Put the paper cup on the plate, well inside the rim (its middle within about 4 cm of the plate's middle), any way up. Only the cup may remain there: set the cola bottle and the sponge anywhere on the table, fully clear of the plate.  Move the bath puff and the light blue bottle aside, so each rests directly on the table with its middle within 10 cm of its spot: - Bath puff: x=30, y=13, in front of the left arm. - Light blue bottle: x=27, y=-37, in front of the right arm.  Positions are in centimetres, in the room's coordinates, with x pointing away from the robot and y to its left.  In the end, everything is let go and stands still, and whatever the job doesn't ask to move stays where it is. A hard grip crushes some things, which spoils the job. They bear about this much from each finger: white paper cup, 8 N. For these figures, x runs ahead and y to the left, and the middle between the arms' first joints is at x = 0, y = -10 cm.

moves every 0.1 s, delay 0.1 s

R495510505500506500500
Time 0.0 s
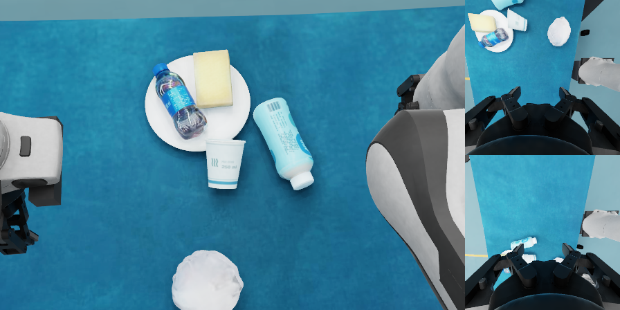C571 R556671306499600502511502401085e572589189 L436675291500600496508496400085e447589176

R489520510500513500500
R485529514499516500500
R485528515499516500500
R487525514500516500500
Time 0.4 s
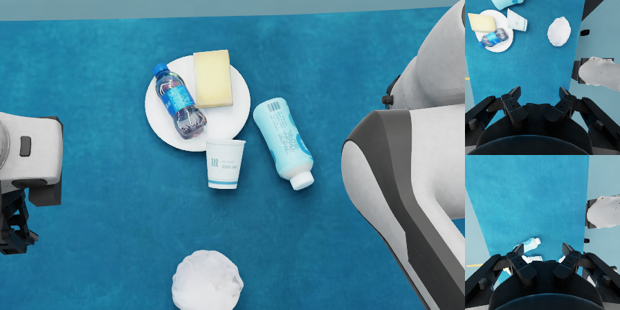C571 R551681311499600501489501401085e569586195 L436675291500600496508496400085e447589176

R486525513500516500500
R486527513500515500500
R486527514500515500500
R486526515500516500500
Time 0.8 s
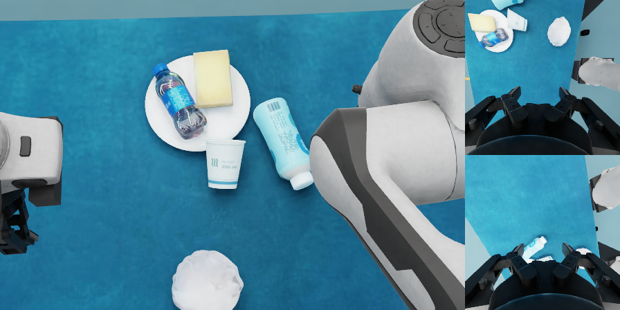C571 R545692316499600501466501406085e566583207 L436675291500600496508496400085e447589176

R485525514500516500500
R486525514500516500500
R486526514500516500500
R486526514499516500500
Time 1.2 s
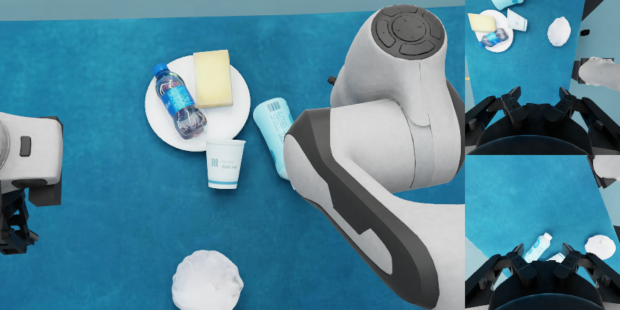C571 R540702321499600501444500417085e563581220 L436675291500600496508496400085e447589176

R486526515499516499500
R486526515500516499500
R486526515500516500500
R486527513500515500500
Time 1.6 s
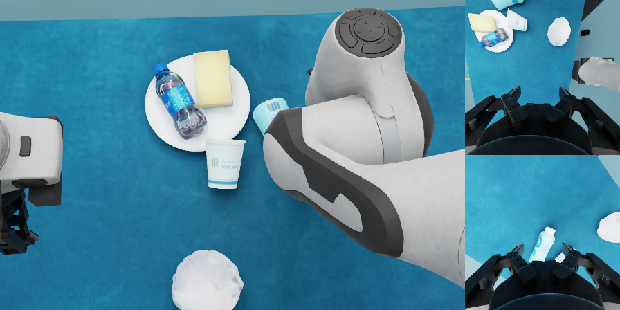C571 R534713327499600500426500433085e562582235 L436675291500600496508496400085e447589176

R488526514500515499500
R492515509500509499500
R493512508500507500500
R494511508500509500500
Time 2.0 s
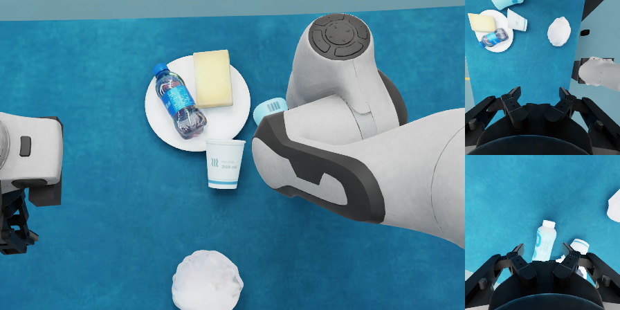C571 R530720331500600500416500446085e561585246 L436675291500600496508496400085e447589176

R492517508500509500500
R493514506500506500500
R496507505500505500500
R497505504500505500500
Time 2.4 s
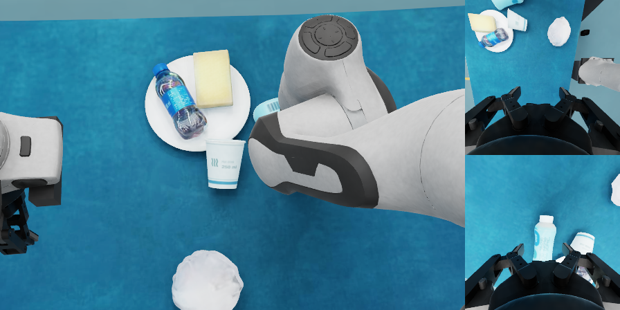C571 R527726333499600500410500456085e561587252 L436675291500600496508496400085e447589176

R496508504500504500500
R496508504500503499500
R497507504500503499500
R497506504500504500500
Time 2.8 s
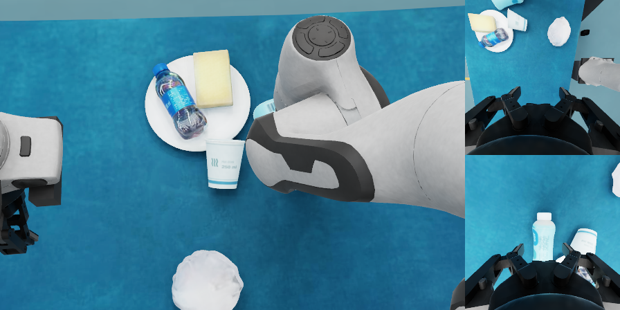C571 R526728335500600500408500460085e561588255 L436675291500600496508496400085e447589176

R498506503500504500500
R498504502
hold
hold
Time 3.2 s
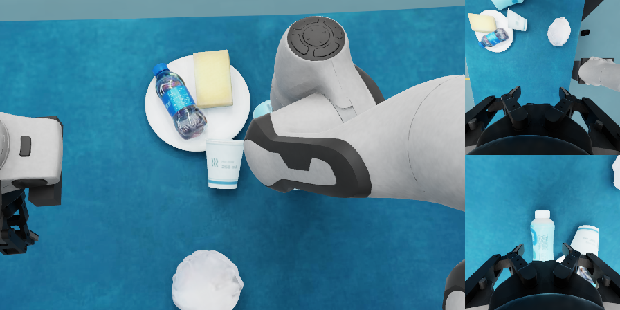C571 R525730335500600500407500464085e561589257 L436675291500600496508496400085e447589176

hold
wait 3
R500512500500499500500
R500524501
R500531501
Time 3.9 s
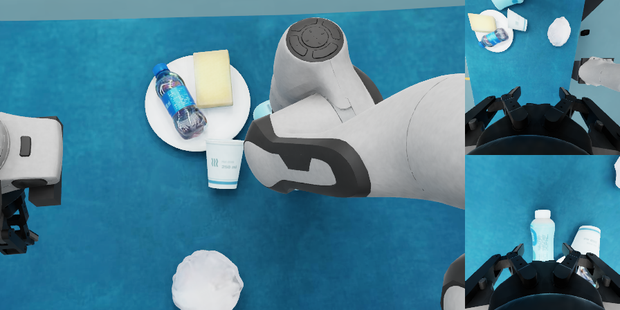C571 R525734335500600500407500463085e560590260 L436675291500600496508496400085e447589176

R500527502
R500517501
R499512501
R499507501
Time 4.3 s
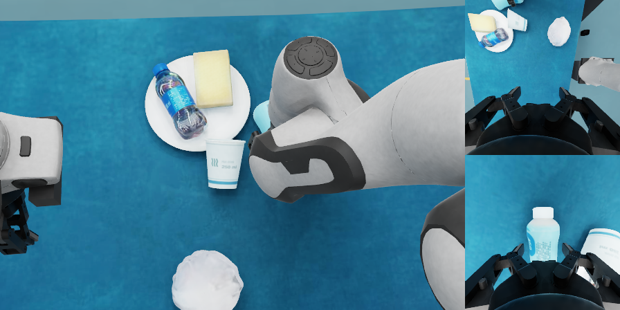C571 R525743335500600500407500463085e560594267 L436675291500600496508496400085e447589176

R500502501
R500499500500499500460
R500499500500499500460
R500500500500500500460
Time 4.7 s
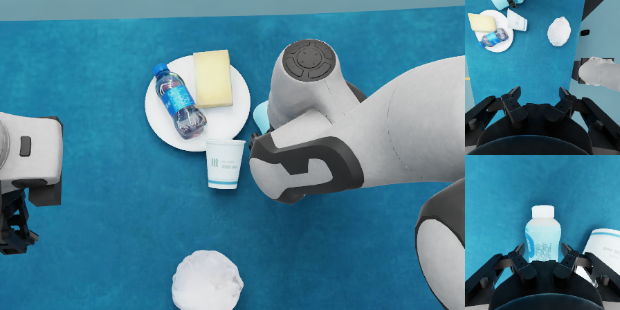C571 R525744336500600500407500462071e559595268 L436675291500600496508496400085e447589176

R500500500500500500460
R500500500500500500460
R500500500500500500460
R500500500500500500460
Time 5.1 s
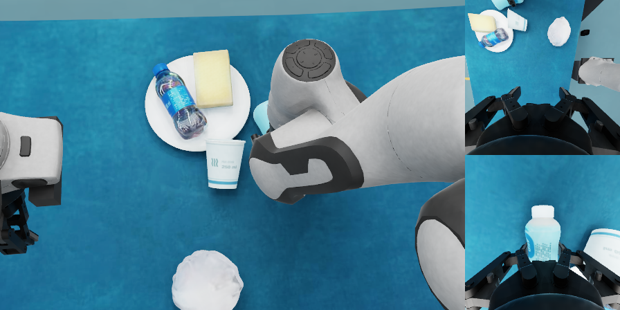C571 R525744336500600500407500462060e559595268 L436675291500600496508496400085e447589176

R500501500500500500460
R500493500
R500486500
R500471500
R500462499
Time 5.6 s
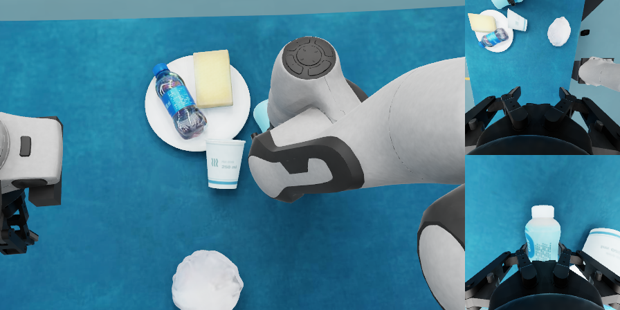C571 R525740336500600500407500462060e560593265 L436675291500600496508496400085e447589176

R501461498
R500465498
R500481499
R500493500
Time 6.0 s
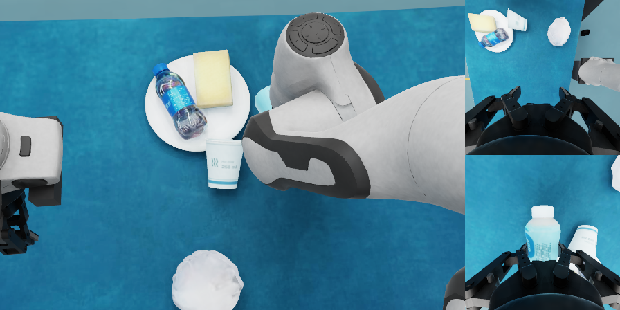C571 R525726336500600500407500462060e560588256 L436675291500600496508496400085e447589176

hold
hold
R500496502
R500496501
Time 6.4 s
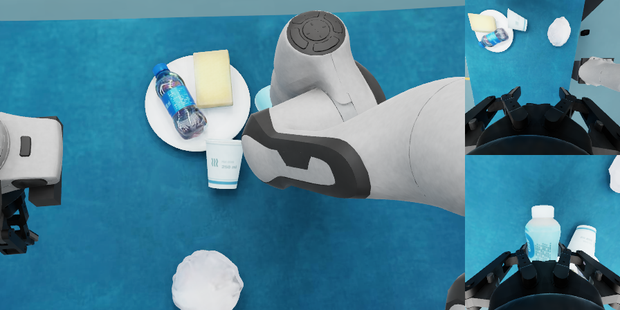C571 R525727336500600500407500462060e560588255 L436675291500600496508496400085e447589176

R500498500
hold
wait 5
R509499491
R519501482
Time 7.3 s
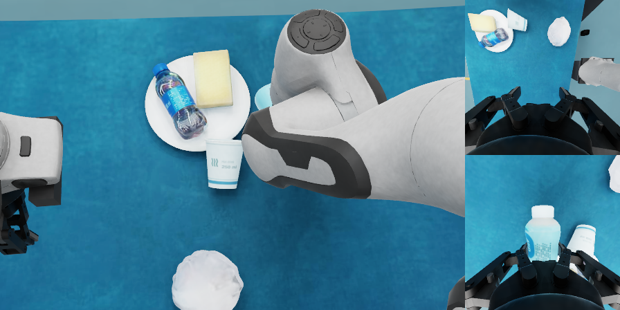C571 R526727335500600500407500462060e561587253 L436675291500600496508496400085e447589176

R526502475
R524502476
R522502478
R523502478
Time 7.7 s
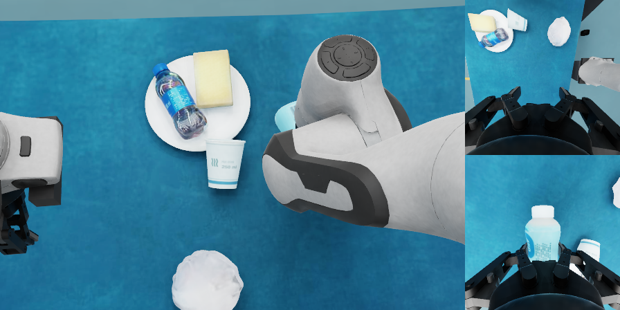C571 R536727325500600500407500462060e562584245 L436675291500600496508496400085e447589176

R525502477
R524502477
R523501477
R523502478
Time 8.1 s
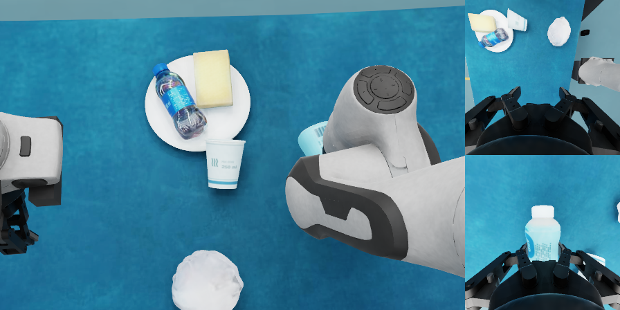C571 R546728315500600500407500462060e563582237 L436675291500600496508496400085e447589176

R524502478
R524502478
R524503478500500501490
R523505477
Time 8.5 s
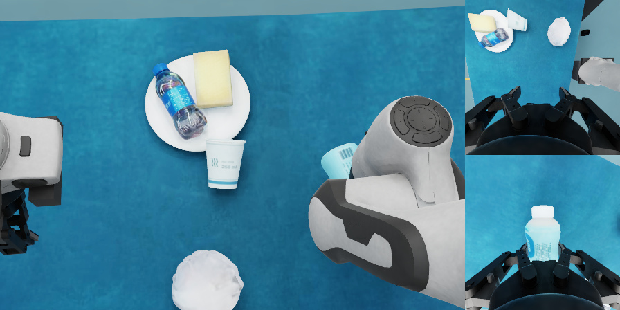C571 R556729305500600499407500462060e564581230 L436675291500600496508496400085e447589176

R521511480
R518513484
R512511490
R507512496
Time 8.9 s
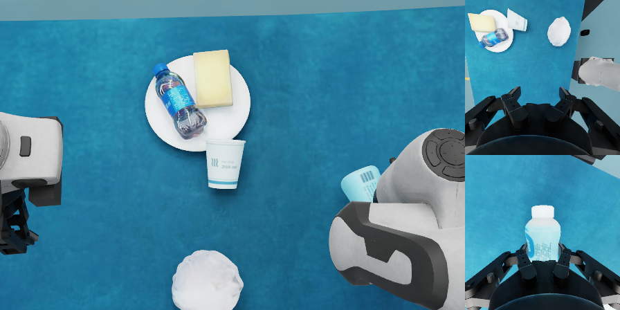C571 R563734298499600499407499463060e565581230 L436675291500600496508496400085e447589176

R503513498
R502515498
R503512498
R502507500
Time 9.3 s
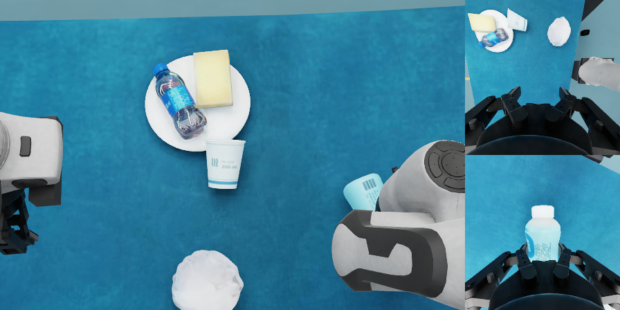C571 R564739297499600499407499462060e566582236 L436675291500600496508496400085e447589176

R501507500
R501507500
R501509500
R500508501
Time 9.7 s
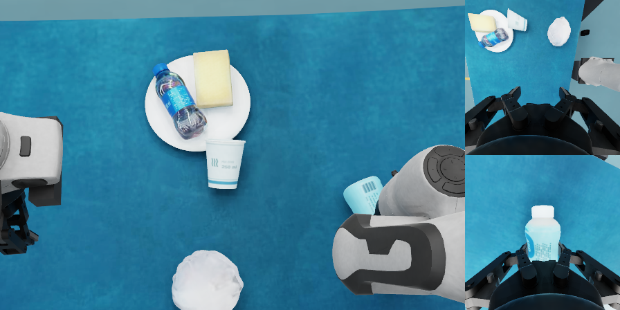C571 R565741297499600499407499462060e566583240 L436675291500600496508496400085e447589176

R500505501500500500525
R500503501500500500525
R500501501500500500525
R500501500500500500518
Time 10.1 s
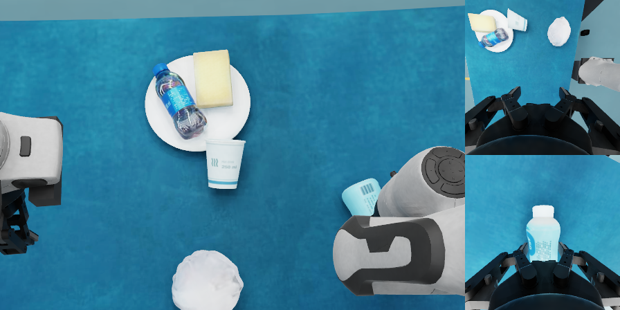C571 R565742297499600500407499462076e567583243 L436675291500600496508496400085e447589176

R500502499500500500509
R500502499
R500502498
R500502498
R500502498
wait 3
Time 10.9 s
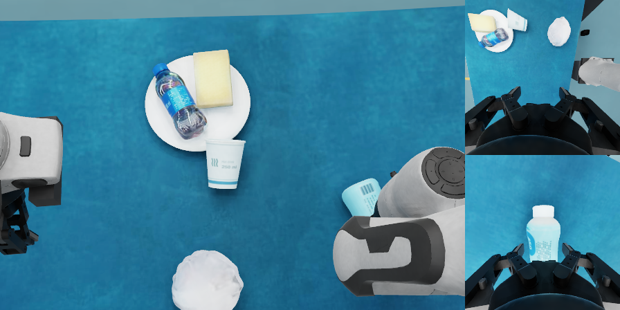C571 R565743297499600500407499462085e567583243 L436675291500600496508496400085e447589176

hold
hold
hold
R500484500
R499468501
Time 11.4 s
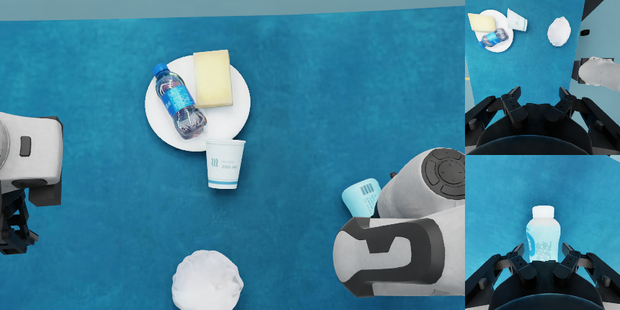C571 R565742297499600500407499463085e566583237 L436675291500600496508496400085e447589176

R499458500500494500500
R498464498499488500500
R498474499499484500500
R497476503499482500500
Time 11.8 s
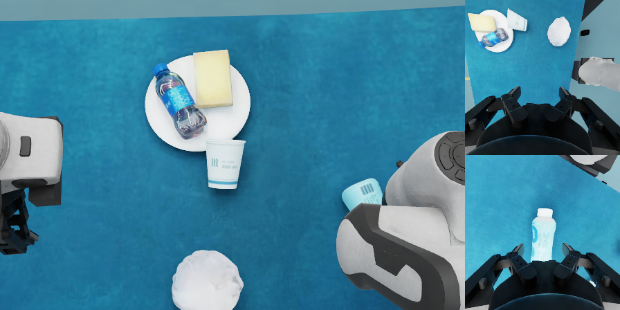C571 R564727298500600500414499448085e565581218 L436675291500600496508496400085e447589176

R493478506500481500500
R491481507499481501500
R488487510499481501500
R487489513499481500500
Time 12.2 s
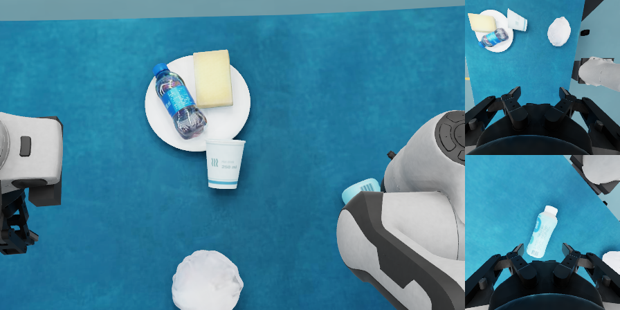C571 R561719301499600499433499426085e566582212 L436675291500600496508496400085e447589176

R484494517500481500500
R482498518500482500500
R480501520499482501500
R479502521499481501500
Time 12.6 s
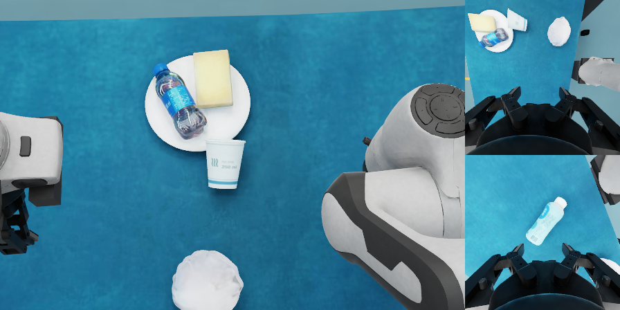C571 R553718308500600499456499410085e566581219 L436675291500600496508496400085e447589176

R478502522500481501500
R479502522500481500500
R479502522500481500500
R478501522499482500500
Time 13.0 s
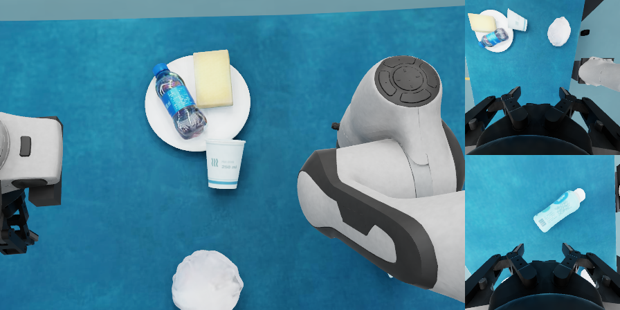C571 R544719317500600499484499401085e565581230 L436675291500600496508496400085e447589176

R478501522499482500500
R479501521499481500500
R479502522500481500500
R479502522500481500500
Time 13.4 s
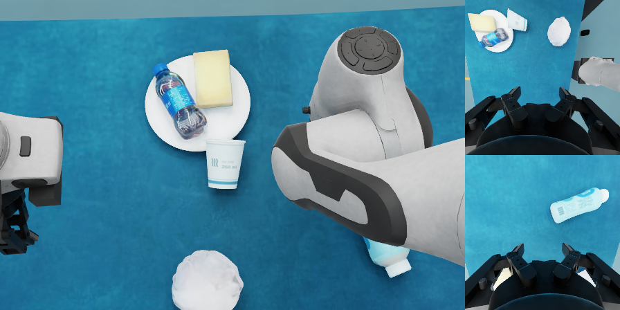C571 R536719327500600499512499401085e562583240 L436675291500600496508496400085e447589176

R478502521500481500500
R478501521499481500500
R479501522499481500500
R478501522499481500500
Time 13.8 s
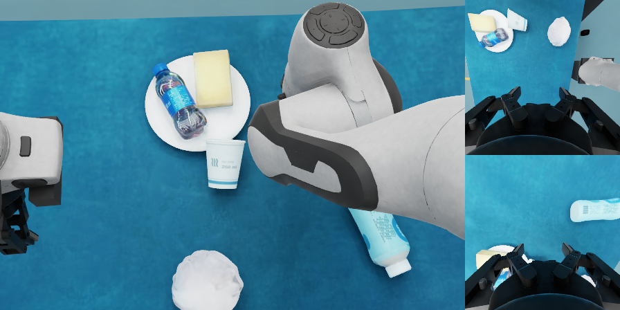C571 R527720336500600499540499408085e560586249 L436675291500600496508496400085e447589176

R478502522499481500500
R478501521499482500500
R478501522499482501500
R478501521500481501500
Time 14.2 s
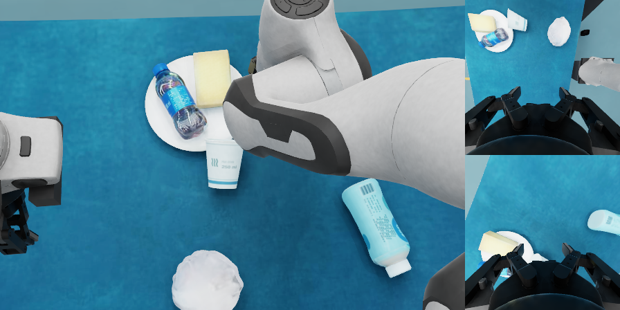C571 R518721345500600499564499423085e557590258 L436675291500600496508496400085e447589176

R478501521500481500500
R479501521499481500500
R478500522499481500500
R478501523499481500500
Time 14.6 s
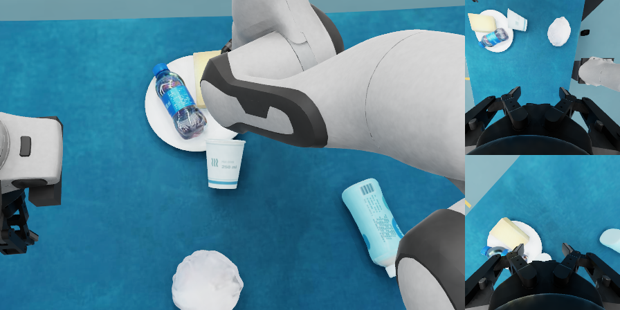C571 R509722354500600499583499445085e554595266 L436675291500600496508496400085e447589176

R478501522500481500500
R477501522499482500500
R478502523499482500500
R479504521499483500500
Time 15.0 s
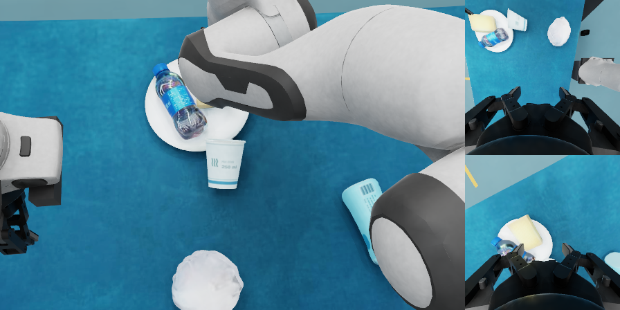C571 R500723363501600499595499470085e552601274 L436675291500600496508496400085e447589176

R486503514500489500500
R489503509500490500500
R489502509500488500500
R488504510499489500500
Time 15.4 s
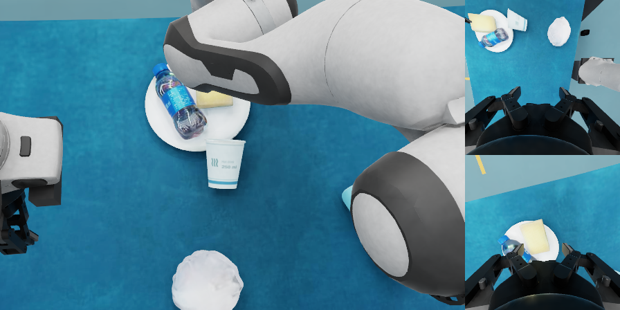C571 R495725369501600500599499487085e550606279 L436675291500600496508496400085e447589176

R492504508499493500500
R495503505499494500500
R495502503500494500500
R494503503500494500500
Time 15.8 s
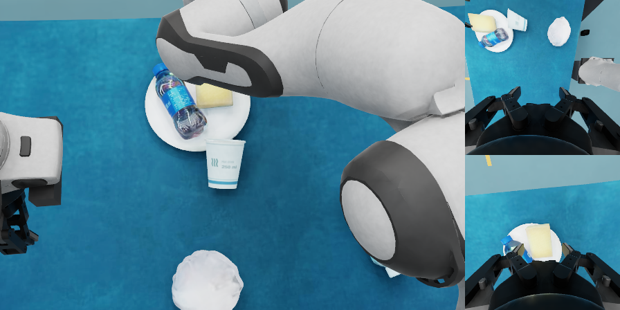C571 R493728372501600499600499497085e549610283 L436675291500600496508496400085e447589176

R494503504500494501500
R495503504499494501500
R495503504499495500500
R496501502500497500500
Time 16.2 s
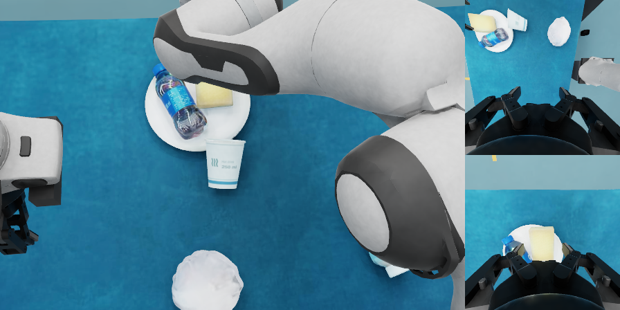C571 R491730373501600499600499505085e548612284 L436675291500600496508496400085e447589176

R497498501
R499497499
R500498499
R500498499
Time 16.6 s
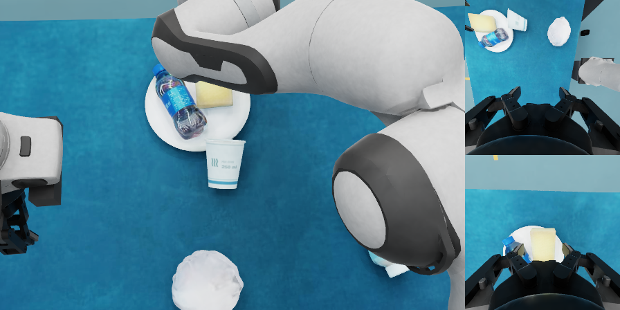C571 R490730374501600500600499506085e548613285 L436675291500600496508496400085e447589176

R500498499
R500498499
R499498499
R499498499
R499498499
R499498499
R499498499
R500498499
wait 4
R500511499499499500500
R501523499
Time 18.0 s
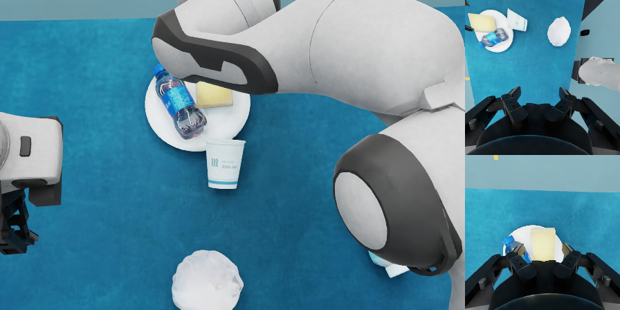C571 R491730373501600499600499507085e548614285 L436675291500600496508496400085e447589176

R500529500
R500525503
R499515502
R499512502
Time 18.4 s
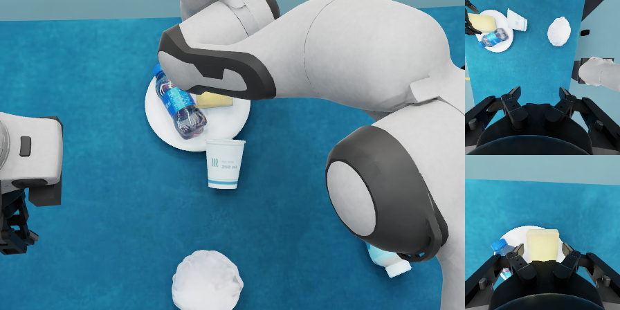C571 R491741373501600498600500508085e547618288 L436675291500600496508496400085e447589176

R499508501
R500504502
R500500502501500500460
R500500501500500500460
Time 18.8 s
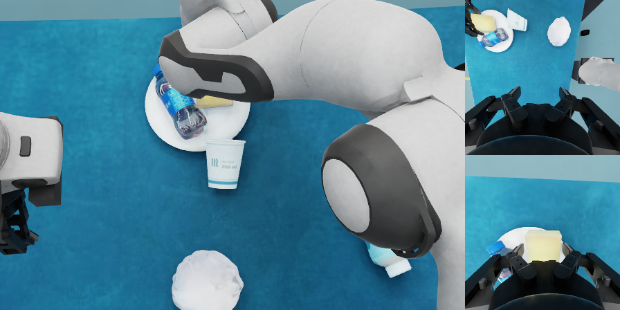C571 R491742373500600499600500507081e547619289 L436675291500600496508496400085e447589176

R500501500500500500460
R500501500500500500460
R500501501500500500460
R500501501500500500460
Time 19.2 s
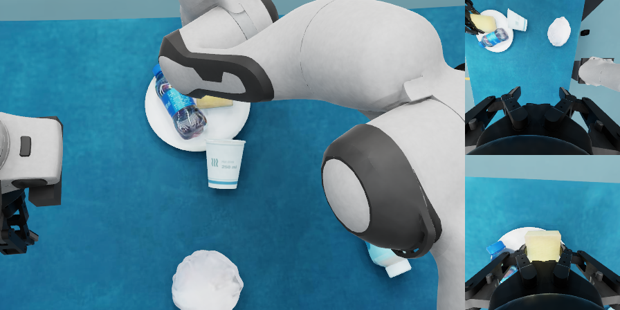C571 R491743373500600499600500507062e547619289 L436675291500600496508496400085e447589176

R503494503500500500460
R506486505500500500460
R510472507
R511464507
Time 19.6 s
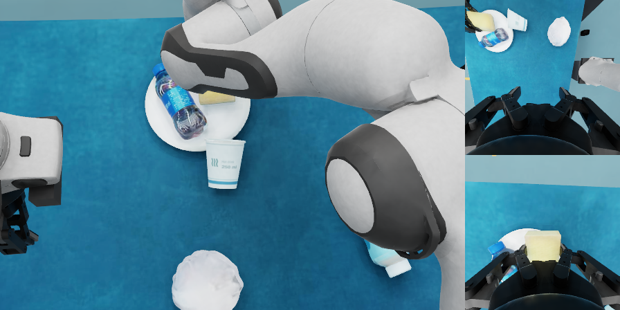C571 R493737375500600499600500507062e548616287 L436675291500600496508496400085e447589176

R508462505
R505465503
R501482500
R500496500
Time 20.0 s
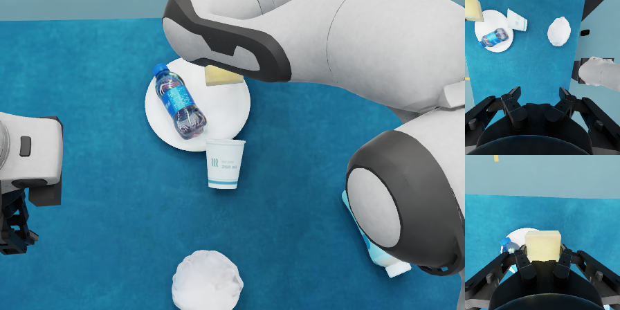C571 R496723377500600499600500507062e551611284 L436675291500600496508496400085e447589176

R500505500
R499503501
hold
hold
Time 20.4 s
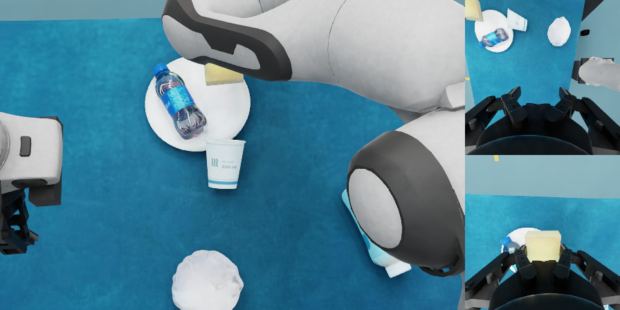C571 R496724377500600499600500507062e551611284 L436675291500600496508496400085e447589176

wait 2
R513502497
R526504495
R535505493
R533505493
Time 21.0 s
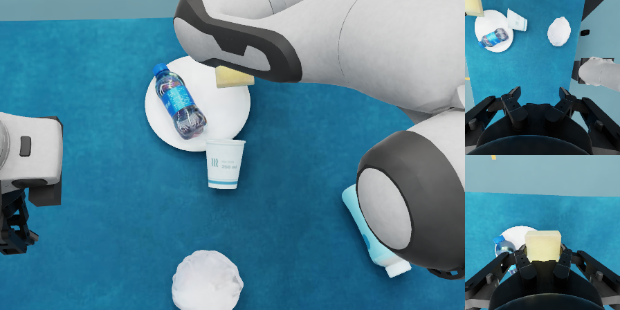C571 R505725375501600499600499507062e554608282 L436675291500600496508496400085e447589176

R530505491
R531505491
R532505492
R532505493
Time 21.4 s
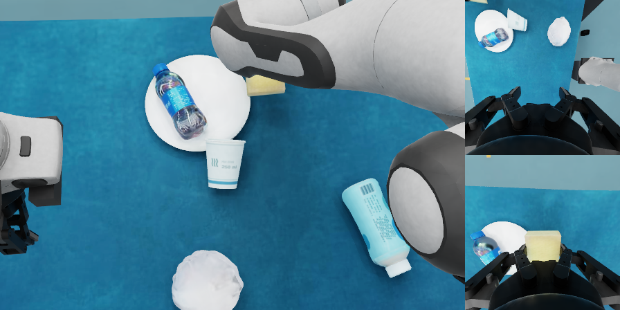C571 R518727372501600498600499507062e559604280 L436675291500600496508496400085e447589176

R530507493
R530510492501499500490
R526516493
R520519495
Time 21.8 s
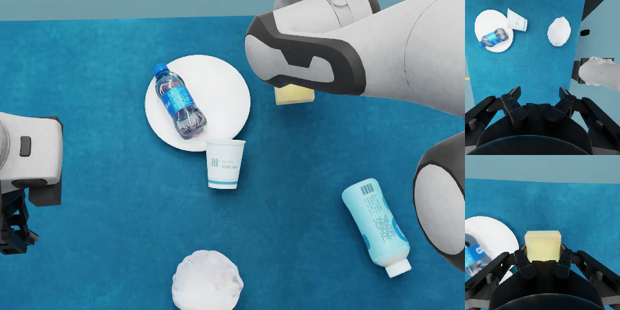C571 R530732369501600499600499508062e563603278 L436675291500600496508496400085e447589176

R512514498
R506513500
R504513500
R503515500
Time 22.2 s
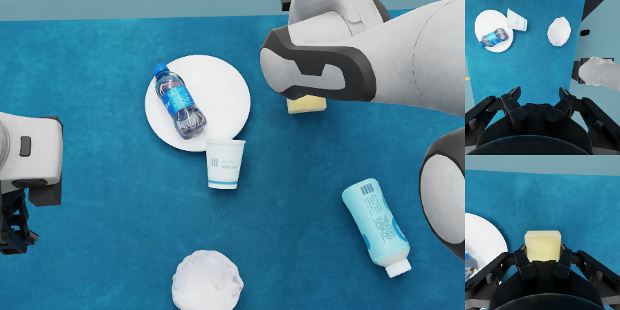C571 R534737368501600499600499508062e564604280 L436675291500600496508496400085e447589176

R503513500
R501508501
R500506501
R500508501
